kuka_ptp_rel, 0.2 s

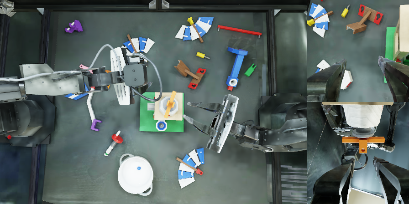R joints 15 -8 65 -139 64 -21, 25 -87 206, 35 94 0, -94 35 0, 27. L joints 16 -2 34 17 10 -4, 139 28 136, 25 -70 -67, -97 -15 -21, 49. Camera 2 -4 694, 9 2 -100, 1 -100 -2

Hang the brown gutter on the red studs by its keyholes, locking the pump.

R: GRIP(27.5)
L: PTP_REL {A1 2.74, A2 4.04, A3 -2.59, A4 3.53, A5 -7.53, A6 -0.65}
L: GRIP(49.6)
